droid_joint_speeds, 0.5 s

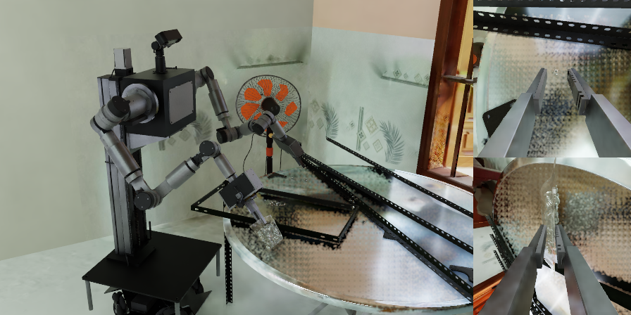R joints 131 -81 -109 -95 -2 95 120, 541 -311 89, 66 -18 -73, -71 18 -68, 10. L joints -119 -107 128 -83 31 109 -74, 546 293 86, 41 41 -81, 71 -71 1, 24. Camera 947 -1675 845, -32 88 -34, 94 34 0

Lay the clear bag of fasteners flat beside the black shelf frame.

[-0.07, 0.00, -0.01, 0.05, -0.02, -0.12, 0.06, 1.00, 0.00, 0.00, 0.00, 0.00, 0.00, 0.00, 0.00, 0.73]
